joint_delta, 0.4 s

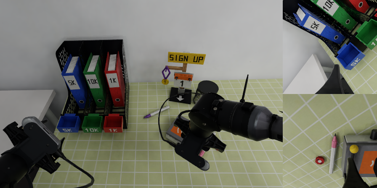R joints 43 94 -61 -12 59 -95, 249 -124 102, 15 -11 -98, 60 80 0, 32. L joints -9 38 -24 14 25 36, 233 287 210, 84 0 -54, -44 -59 -68, 59. Camera 23 24 591, 67 4 -74, 0 -100 -5

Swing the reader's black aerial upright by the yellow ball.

R495512516496477503500 L500500500500500500499
